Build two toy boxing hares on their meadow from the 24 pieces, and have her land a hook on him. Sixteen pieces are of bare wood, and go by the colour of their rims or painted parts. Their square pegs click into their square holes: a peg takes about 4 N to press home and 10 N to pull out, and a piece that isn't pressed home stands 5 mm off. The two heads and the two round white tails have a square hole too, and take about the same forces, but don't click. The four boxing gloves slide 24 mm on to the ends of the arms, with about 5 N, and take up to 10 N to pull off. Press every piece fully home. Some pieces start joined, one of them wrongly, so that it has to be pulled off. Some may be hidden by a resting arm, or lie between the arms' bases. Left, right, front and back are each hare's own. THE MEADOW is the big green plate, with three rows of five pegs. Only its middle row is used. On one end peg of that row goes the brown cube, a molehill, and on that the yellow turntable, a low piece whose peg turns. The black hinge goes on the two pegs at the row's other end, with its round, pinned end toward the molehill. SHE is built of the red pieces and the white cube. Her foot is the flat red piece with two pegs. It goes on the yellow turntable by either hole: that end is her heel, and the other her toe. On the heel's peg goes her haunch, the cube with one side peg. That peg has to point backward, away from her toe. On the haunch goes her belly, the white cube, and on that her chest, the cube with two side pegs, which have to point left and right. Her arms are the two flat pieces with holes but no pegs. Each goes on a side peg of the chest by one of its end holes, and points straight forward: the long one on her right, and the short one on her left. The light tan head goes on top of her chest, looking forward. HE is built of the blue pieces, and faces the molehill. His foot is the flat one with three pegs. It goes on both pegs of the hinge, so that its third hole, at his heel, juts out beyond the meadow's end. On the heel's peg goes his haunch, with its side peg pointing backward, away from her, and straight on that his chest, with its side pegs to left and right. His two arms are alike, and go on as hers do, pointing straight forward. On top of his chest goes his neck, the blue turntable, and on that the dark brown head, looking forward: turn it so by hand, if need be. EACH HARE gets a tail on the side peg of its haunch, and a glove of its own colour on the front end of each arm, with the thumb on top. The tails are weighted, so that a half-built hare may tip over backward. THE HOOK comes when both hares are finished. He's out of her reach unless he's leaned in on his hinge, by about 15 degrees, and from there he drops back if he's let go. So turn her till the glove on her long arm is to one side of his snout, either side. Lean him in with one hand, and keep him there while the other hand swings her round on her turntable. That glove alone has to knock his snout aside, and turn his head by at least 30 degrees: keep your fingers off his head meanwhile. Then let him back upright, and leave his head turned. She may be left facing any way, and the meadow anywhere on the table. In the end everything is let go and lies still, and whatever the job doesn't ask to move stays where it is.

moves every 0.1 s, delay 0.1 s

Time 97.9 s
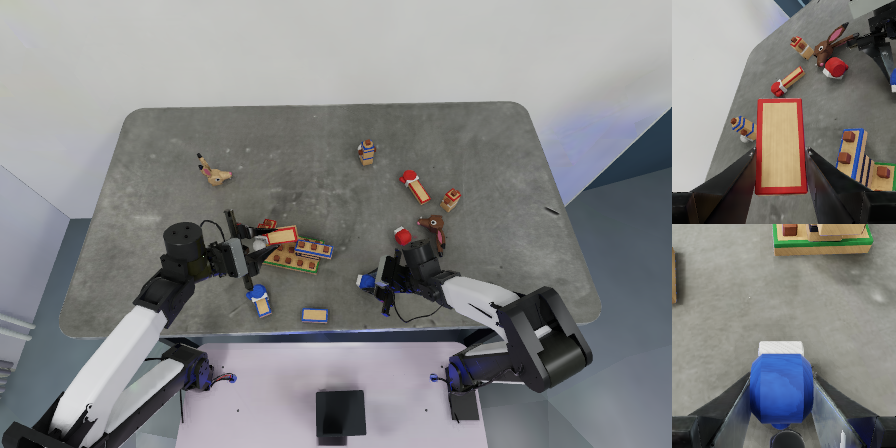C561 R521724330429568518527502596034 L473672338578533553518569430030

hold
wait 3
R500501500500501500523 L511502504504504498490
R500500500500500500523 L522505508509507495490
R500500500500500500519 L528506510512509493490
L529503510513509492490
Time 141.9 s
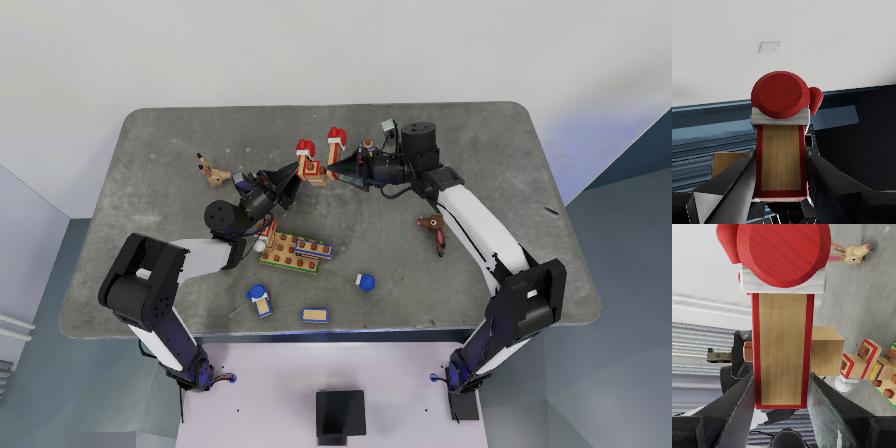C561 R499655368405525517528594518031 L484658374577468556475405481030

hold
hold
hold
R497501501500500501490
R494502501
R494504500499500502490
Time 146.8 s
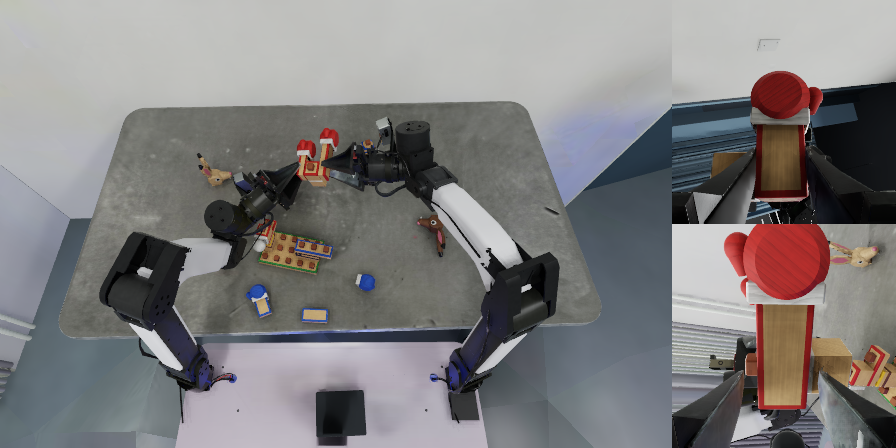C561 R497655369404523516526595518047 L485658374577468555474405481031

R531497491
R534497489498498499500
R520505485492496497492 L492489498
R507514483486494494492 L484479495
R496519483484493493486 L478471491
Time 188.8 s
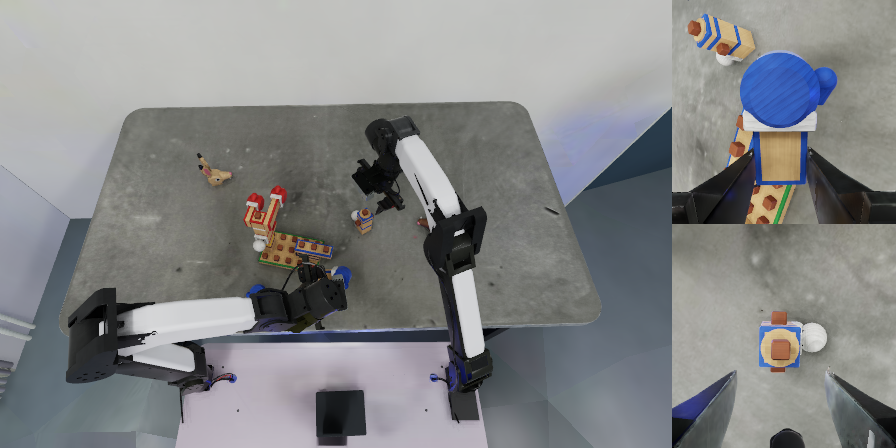C561 R525703375480597486447502585055 L496701326525571566516565425031

R495502497
R495502497
R495502497
R495501498
R496501498
R498500498
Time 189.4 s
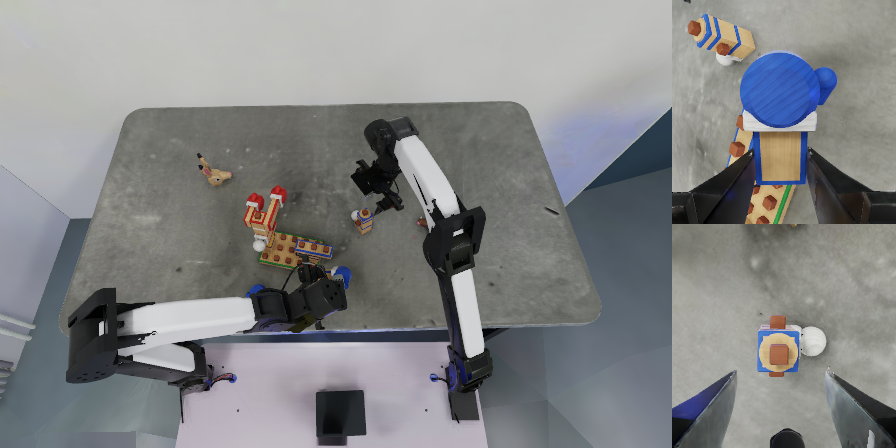C561 R524703374480597485447502585055 L496701326525571566516565425031

hold
hold
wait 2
R497511498
R495522497500501500500
R493524499
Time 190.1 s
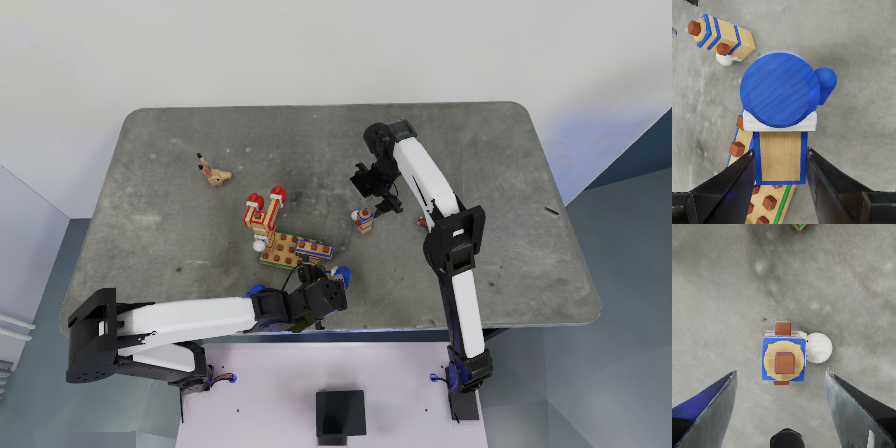C561 R524706373480596483446504584055 L496701326525571566516565425031

R493519502
R495512503
R496508502501501500500
R498503502501501500488
R499501502501501500488
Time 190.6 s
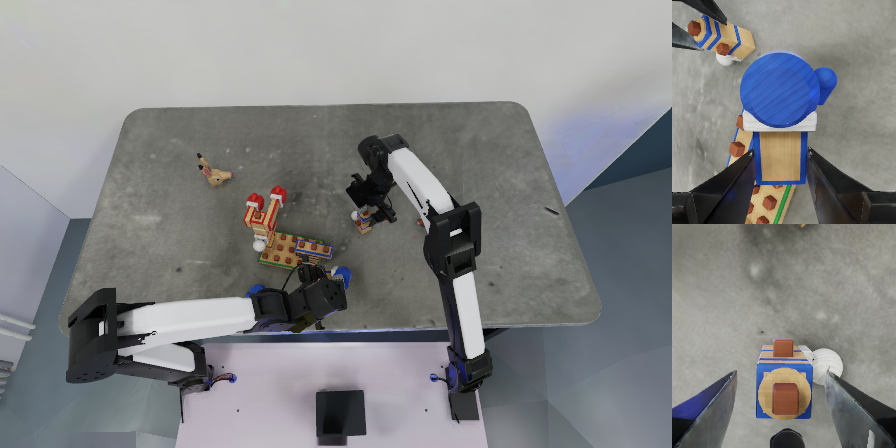C561 R522714372480596483447503585053 L496701326525571566516565425031

R500501502501501500460
R500500502501501500460
R500499502501501500470
R500499502501501500470
R500499502501500500470
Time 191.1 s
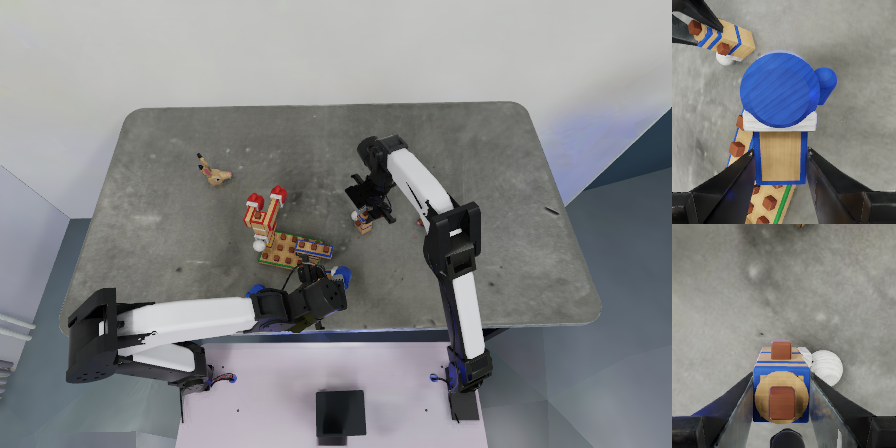C561 R521714372479596483448503585031 L496701326525571566516565425031

R500499502
R501489501
R501478501
R500468501500502500490 L504493506502497494490
R500465500499505501490 L508487513504493486490
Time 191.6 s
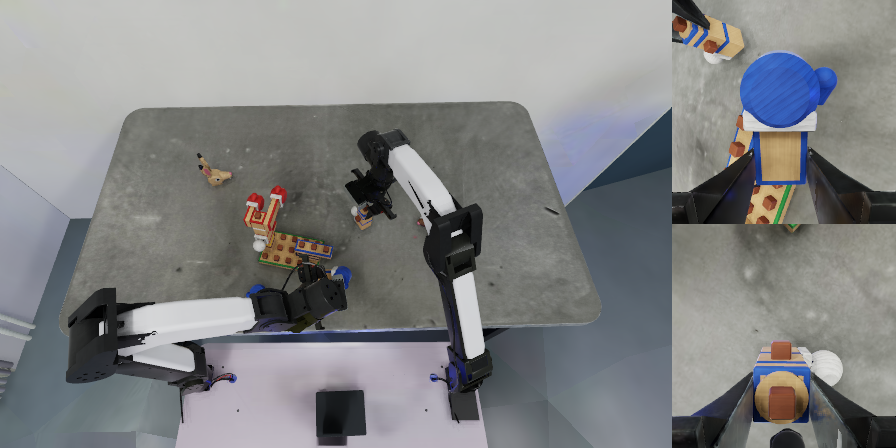C561 R521708373479597486448501585031 L497701327525570566516565425031

R498474501497512503490 L509481517506490481490
R495484503496518505490 L508479518506489480490
R493490507496521506490 L507479518506489480490
R492490509497521507490 L506481518506489479490
R491489511498521508490 L506483518506489479490
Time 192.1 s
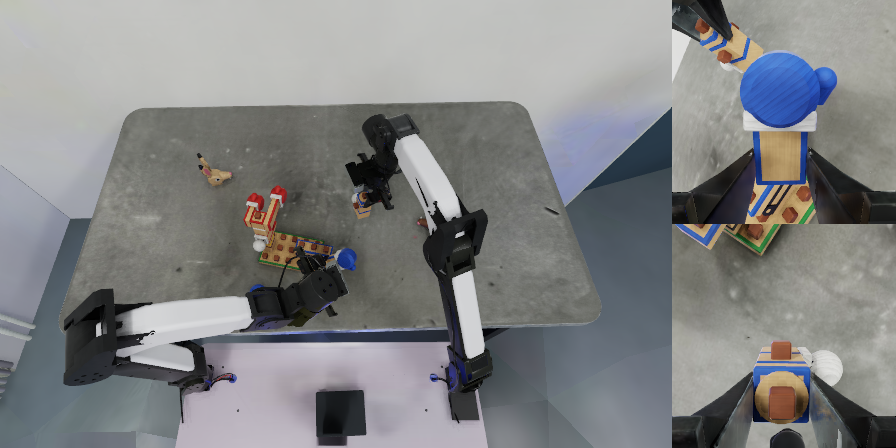C561 R519698375471595489468501595031 L500694334533557575543562434031

R491489511498521508490 L507483518506489479490
R492488511498521509490 L507486518505489479490
R492488511497521510490 L506489518505489479490
R492488512497521510490 L506491518506489479490
R492489512496520510490 L505491517506489479490
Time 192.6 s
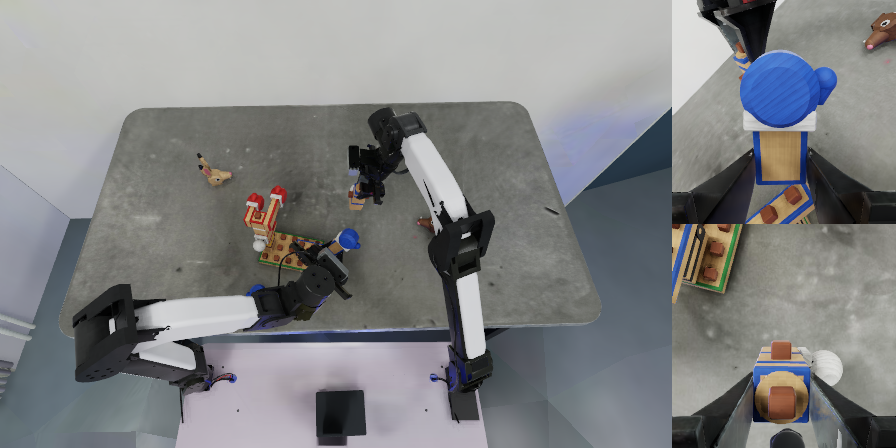C561 R516694380459591497500503600031 L504689341535539585570549448031

R492489511496520511490 L504490517506489478490
R492490511495520511490 L504490517506489478490
R492489511496519512490 L504491517506489479490
R493490511495519512490 L503491517506489479490
R494489511495518513490 L503491517506489479490
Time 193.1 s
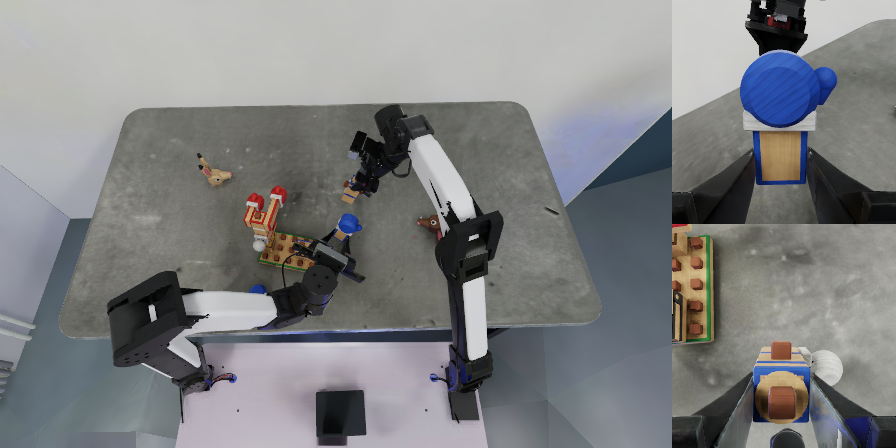C561 R513691383447584505530514594031 L506687349530521593589529465031

R494488511495518513490 L504490517506489478490
R494488510494517513490 L503491517506490478490
R493487510494517513490 L503492516506490478490
R494487509493517514490 L503492516505490479490
R495486509493516514490 L502493516505490479490
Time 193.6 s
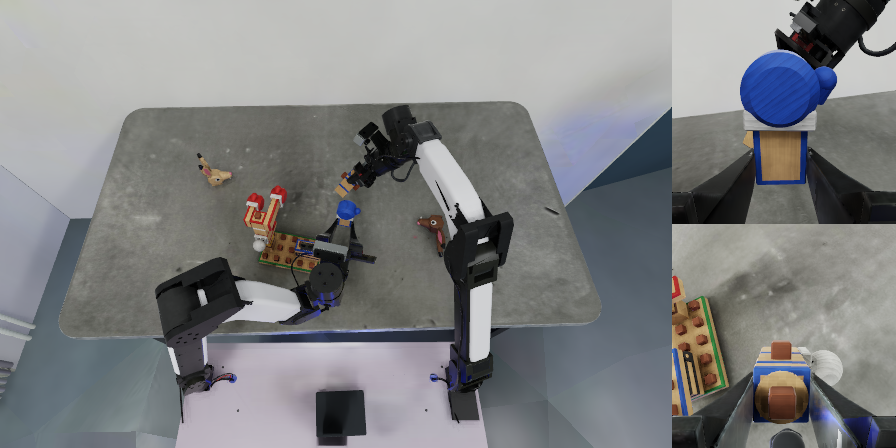C561 R512688386436576511550529582031 L508684356521505598598503479031

R496485509493515515490 L502495516505490480490
R497485508493515515490 L502496515505490480490
R497485507492514515490 L502497516505490480490
R497485507492514515490 L500500517505490481490
R497486506491513515490 L499502518504492485490
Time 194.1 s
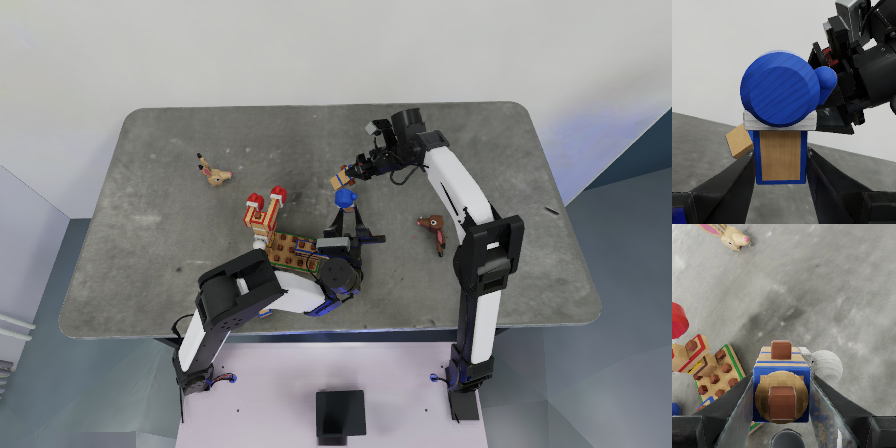C561 R510684388425564519561554558031 L510681364502491600595469495031

R497487506491512515490 L498502519502494489490
R498488505491511516490 L498501517501497495490
R499490503490511516490 L499502515
R500490502490510516490 L501503512
R500490501490509516490 L503504511
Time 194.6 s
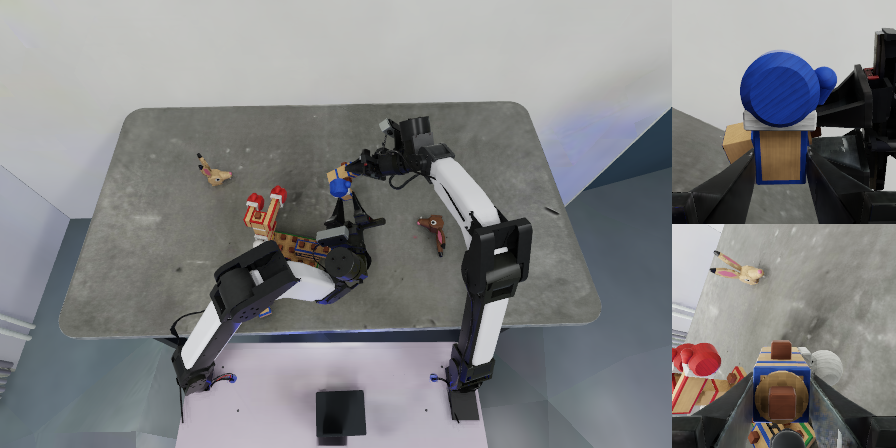C561 R510682388417551523556576533031 L509680371493487599589455500031

R500490502495505511490 L503505507
R501491501495505510490 L503504507
R502492498494505511490 L503504508
R502492499495504510490 L502504507
R500491502499502506490 L502505507
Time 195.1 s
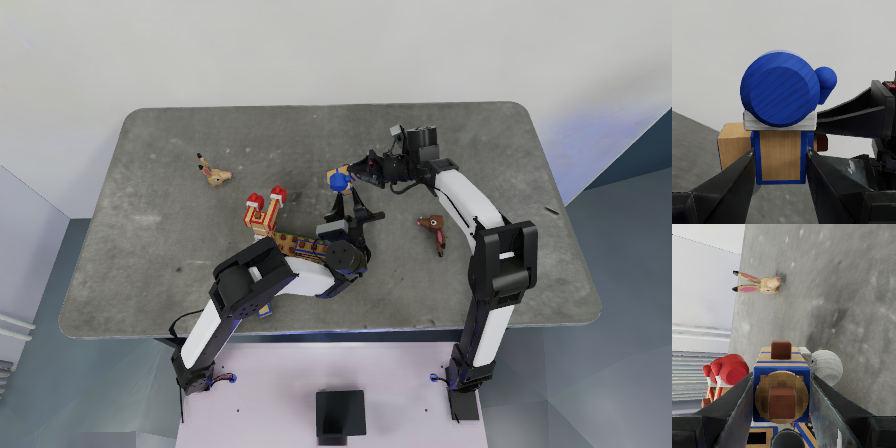C561 R511681387412540525545588514031 L509680375493487599589455500031

R499492503502501502490 L503504508
R500493503503500501490 L503504507
R500494503504500501490 L503505504
R500494503504500501490 L503505502
R500495502 L502505502
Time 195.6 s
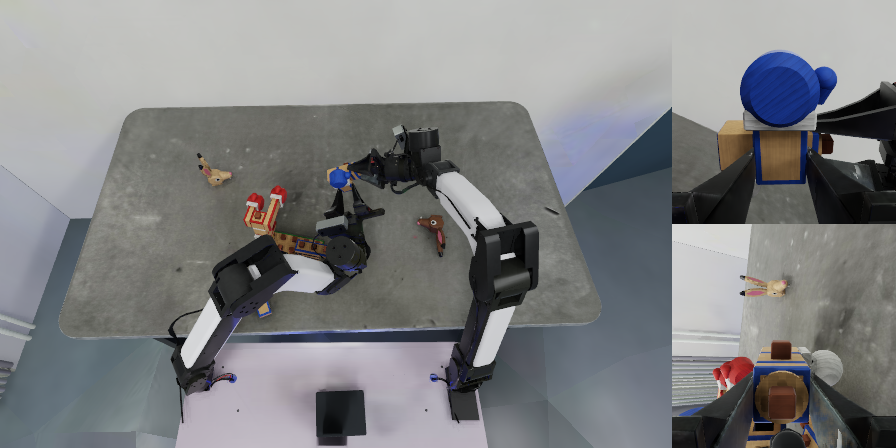C561 R511680387411538526542590513031 L509679377493487599589455500031

R500498501 L502505502
L502504502
L501502501
hold
hold
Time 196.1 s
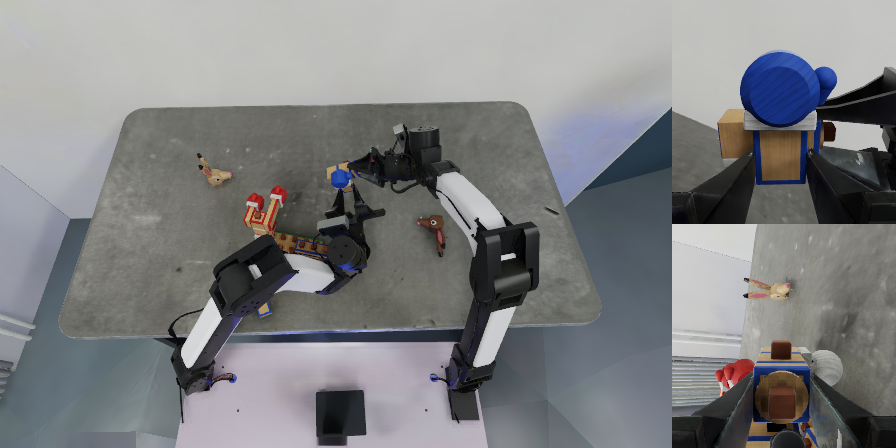C561 R511679388411537526542590515031 L509681377494488599590457500031

hold
L501501502
L502502505500501500490
L502501504
L501501502
hold
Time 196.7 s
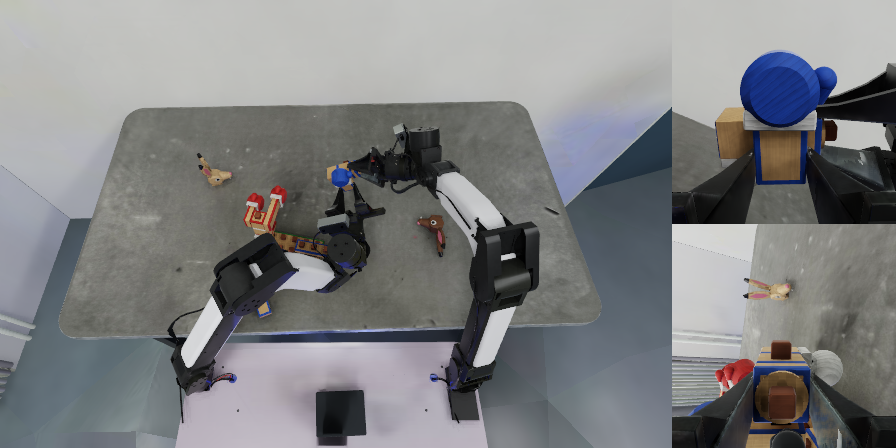C561 R511679388411537526542590515031 L510681378495488599591458499031

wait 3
L500499501
L500499502
L500500503
L500500503
L500500503
L500500503
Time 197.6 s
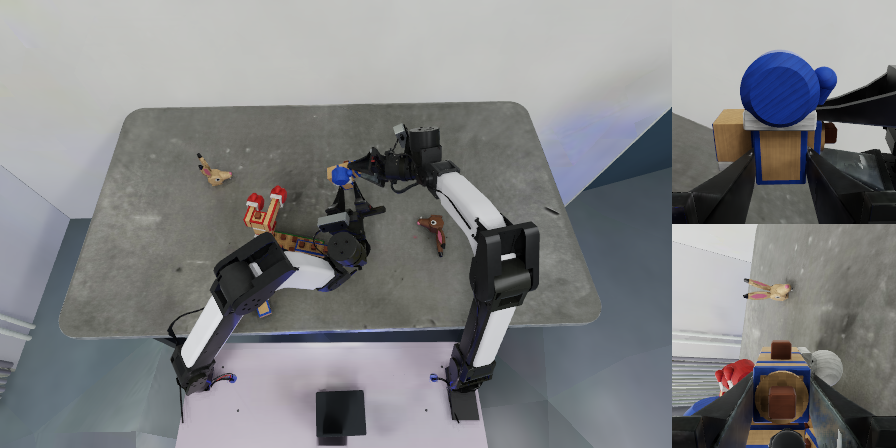C561 R511679388411537527542590515031 L510681380495488599590457499031

L500500504
L500500505
L500500504
L500501502
hold
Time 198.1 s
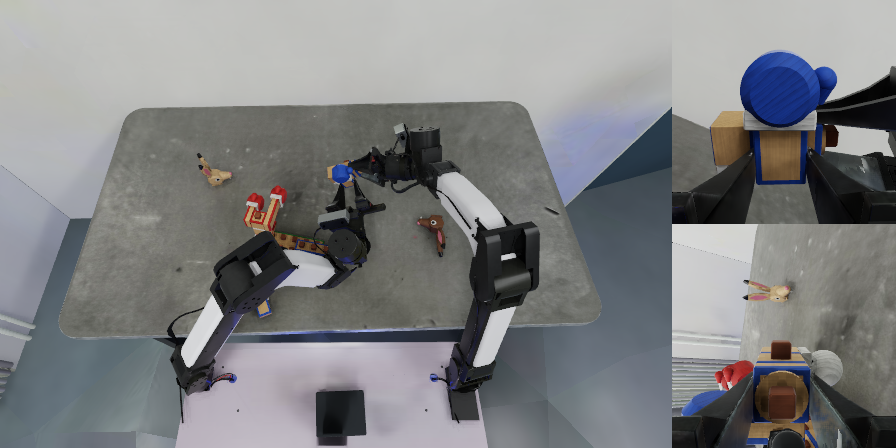C561 R511679388411537527542590515031 L510681381495488599590457499031

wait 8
R497502492497497501490 L497498505
R495503487495496501490 L494497509500499499490
R494504484494495502490 L492496511
R494503485495495502490 L491495509
R493502486496495502490 L492496507
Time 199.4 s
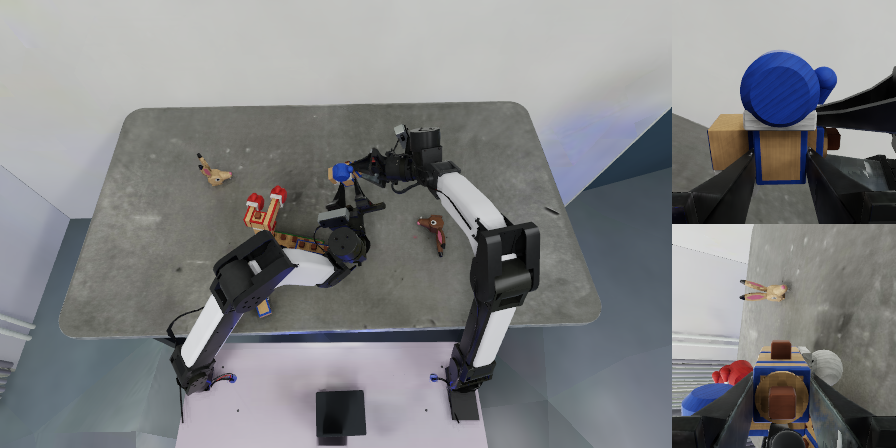C561 R512680388412538527543589513031 L510681382497488599590457498031

R492501485496494503490 L491495507
R493500488497495502490 L493496504
R494499491498496502490 L495497502
R495498494499496502490 L496497501500499499490
R496497496500497502490 L497498499
R497497498500498501490 L499499497500499500490
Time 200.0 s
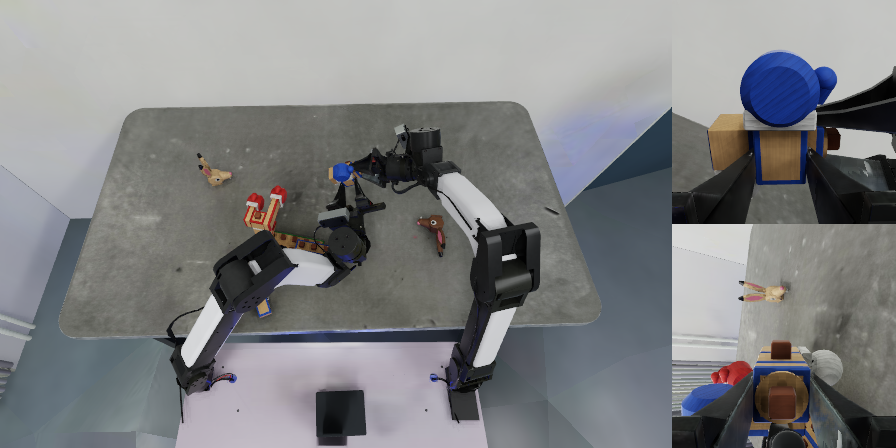C561 R512680388412538528543589513031 L511681382497488599590457498031

R498497500 L500499496
R498497500 L499499497
R498497500 L500499497
R498497500 L500499498
R498497500 L500499498
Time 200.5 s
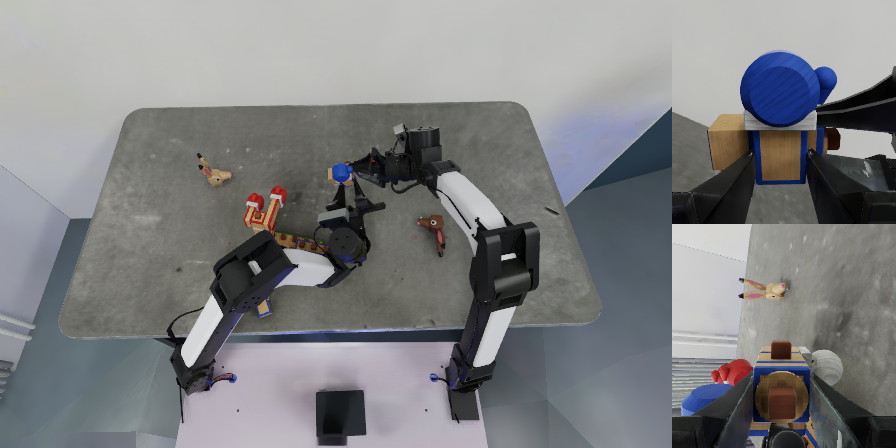C561 R511680388412539527543589513031 L510681382496488599590456499031

R499497500 L500499498
R498497500 L500499498
R499497500 L501499498
R499498500 L501500498
hold
R500498501
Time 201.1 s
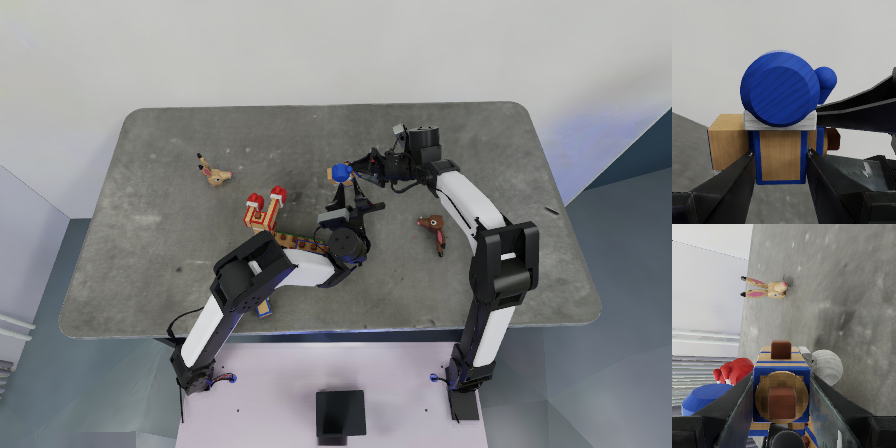C561 R511680387411538526542590514031 L510681382495488599590456499031

hold
hold
hold
L500499500
L499498500500500499490
L500499500500500499524
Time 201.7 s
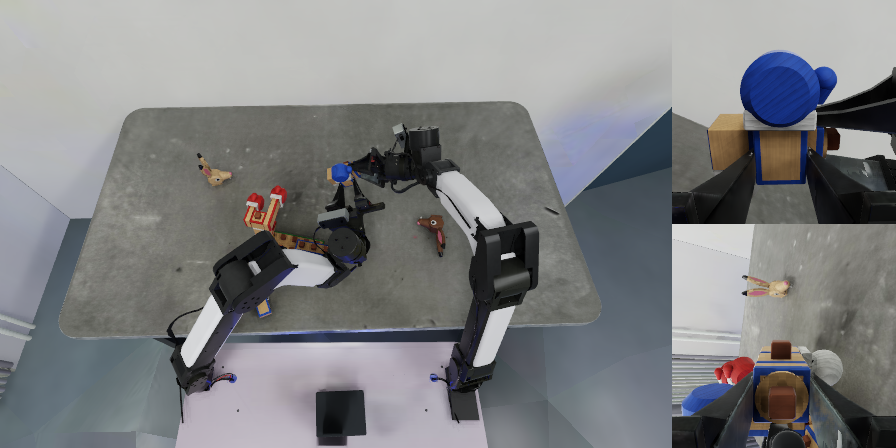C561 R511679387411538525542590514031 L510681381495488599590457499031

L500499500500500499524
L499499500500499500519
R503505502 L496499502
R503505502500502498490 L495499503
R502505502 L495499502
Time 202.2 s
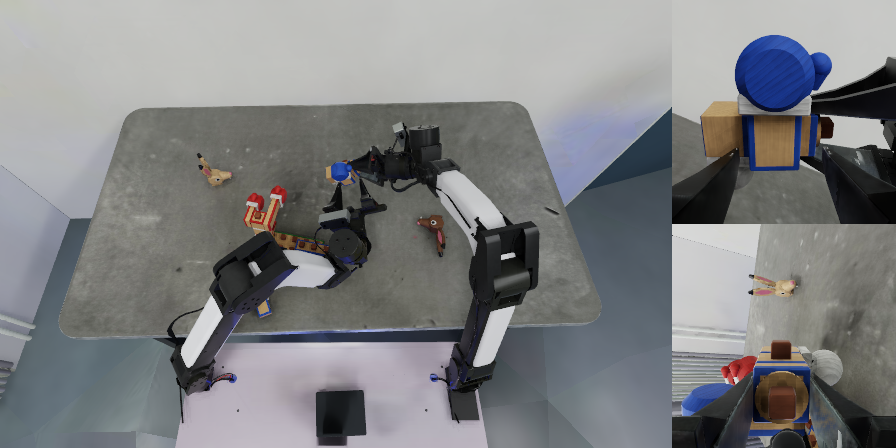C561 R510678387410536525540590515031 L511681381497488599590457498053

R502504501 L496499502
R501502501 L498499501
R501501500
L500501492
L500503483
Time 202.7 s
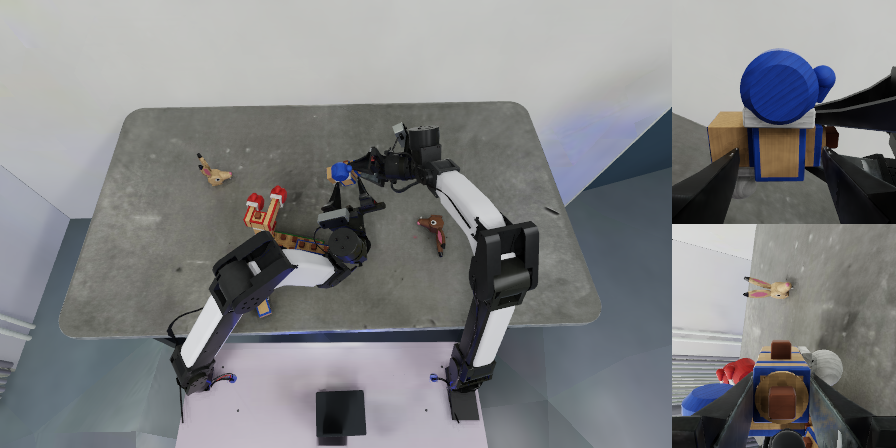C561 R511679387411537525542590514031 L510680381494488599590456500053

L502505471
L503503464500501501500
L502502461500501502500
L501500475
L500497489499500509500
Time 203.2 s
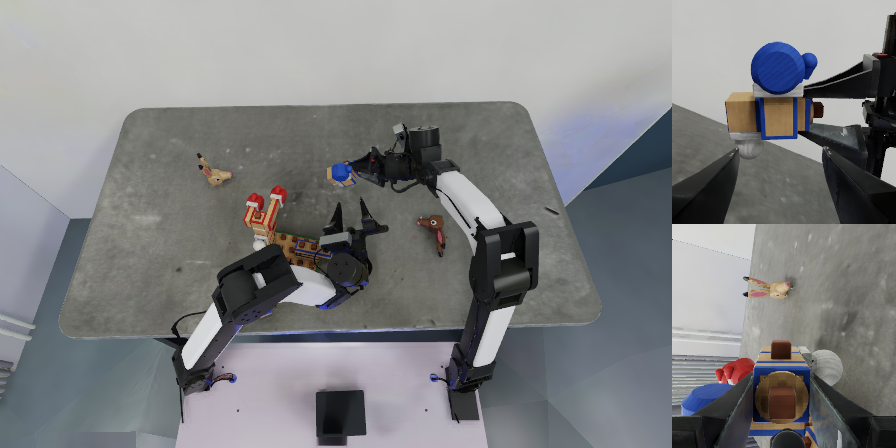C561 R511679388411537526542590514031 L511683367496489599591458499053

L500495496498501517500
L502496498497503521500
L504497500497504523500
L504499501497504523500
L503499502497504524500
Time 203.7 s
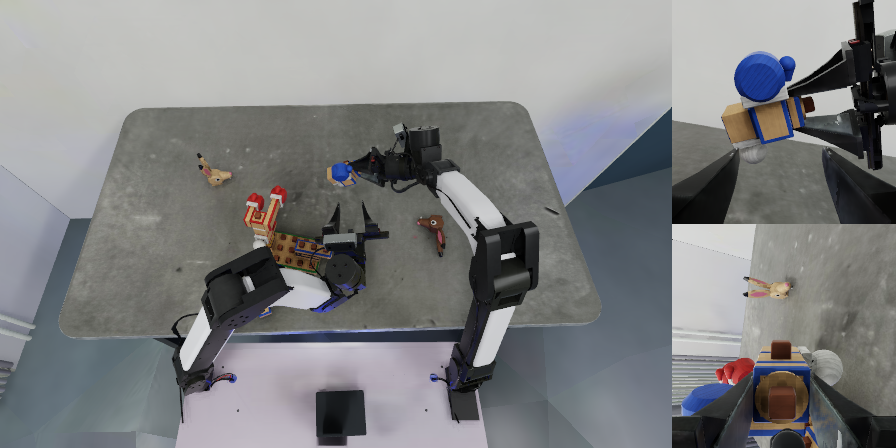C561 R511679387411537526542590514031 L511681366501491600598483498053

L502500502496504523500
L501501502496505523500
L500502501496505523500
L500503501496505523500
L499503500496505522500
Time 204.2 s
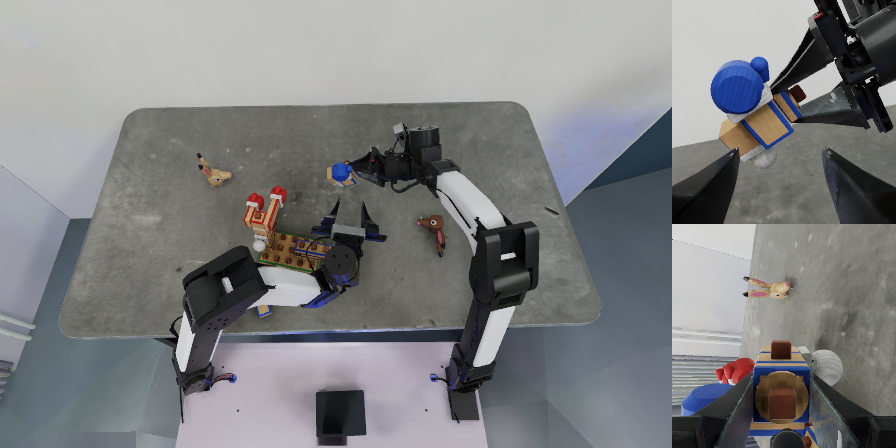C561 R511679387411537526542590514031 L512680367509499600598518492053

L498504500496506522500
L497504499496506522500
L496505498496506522500
L496506497496507521500
L495506497496507521500
